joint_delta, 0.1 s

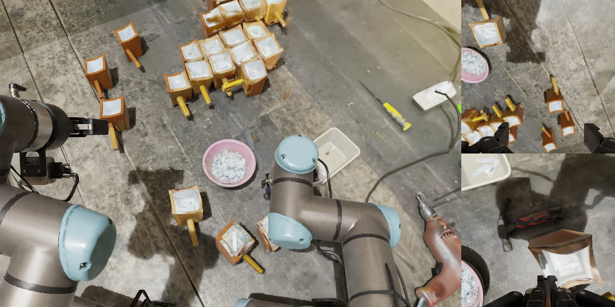R joints 81 -115 135 -110 -90 -113, 307 -133 168, 0 0 -100, -97 -25 0, 7. L joints 73 -126 111 -104 -81 -15, 379 284 443, 50 0 -87, -1 100 0, 88. Camera 29 4 1024, 45 -3 -89, -2 -100 2

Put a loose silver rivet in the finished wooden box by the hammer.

R464422540542499438493
